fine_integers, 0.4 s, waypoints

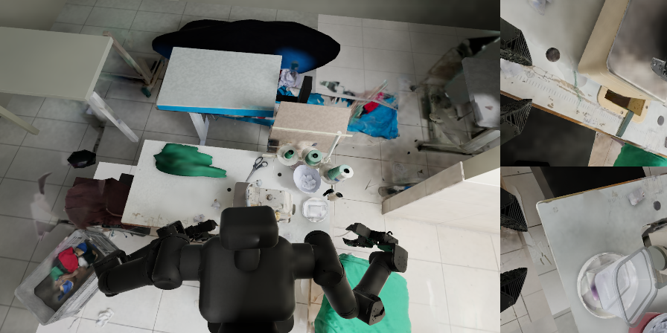R 112 -510 115, 19 36 -91, 89 -45 1, 47. L 154 172 56, 14 -50 -85, -96 -29 1, 43. Camera 16 -14 1451, 34 0 -94, -2 -100 -1
11157,-51039,11546,-24564,-15059,-5263,4651,15401,17157,5566,22043,-16367,6133,4281

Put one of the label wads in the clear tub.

11107,-50629,11347,-24469,-15142,-5130,4648,19088,21241,4733,22401,-16255,5977,4426
